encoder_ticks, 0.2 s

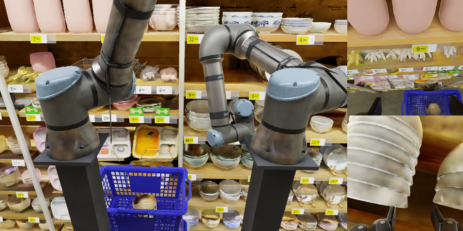R joints -64 -167 -124 86 64 177, 588 -296 -105, 92 -4 -38, -5 97 -23, 49. L joints -45 -52 -109 -86 71 42, 371 363 440, 49 2 -87, -2 -100 -3, 87. Camera -575 -18 399, 90 3 -44, 3 -100 0
1324,151,633,3027,2773,4065,49,1534,1451,803,1074,2858,2526,87

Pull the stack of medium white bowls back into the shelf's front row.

1345,148,594,3065,2754,4075,50,1534,1451,803,1074,2858,2526,88
